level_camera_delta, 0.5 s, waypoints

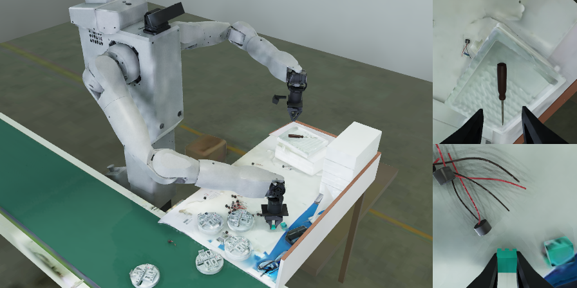R 231 1336 1361, 0 100 1, 100 0 2, 17. L 361 1117 1855, 0 100 1, 13 -1 99, 37. Camera 1348, 0 56 83, 100 0 0

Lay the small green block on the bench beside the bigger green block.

R505491502500500500497 L500500500500500500501
